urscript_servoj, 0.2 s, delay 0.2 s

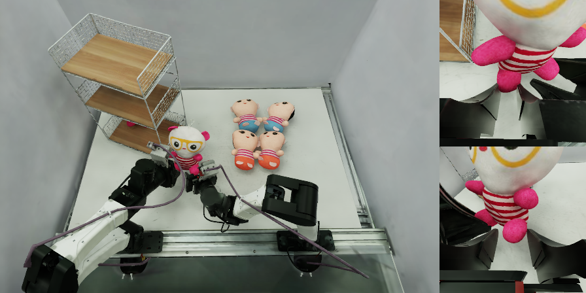R joints 74 110 43 58 48 19, 235 93 113, 90 43 -10, 41 -89 -19, 54. L joints -27 47 18 -1 3 -11, 240 169 111, 75 -43 -49, -39 -90 20, 28. Camera -156 7 968, 51 -1 -86, -1 -100 0
servoj([1.2965, 1.9171, 0.7461, 1.0068, 0.8402, 0.3325]) # right
rq_move(97) # right
servoj([-0.4781, 0.8224, 0.3184, -0.0193, 0.0444, -0.1991]) # left
rq_move(173) # left

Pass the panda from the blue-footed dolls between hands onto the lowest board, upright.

servoj([1.4308, 1.7643, 0.5999, 0.9235, 0.9683, 0.4023]) # right
rq_move(95) # right
servoj([-0.4422, 0.8004, 0.3019, 0.0012, 0.1101, -0.1474]) # left
rq_move(255) # left
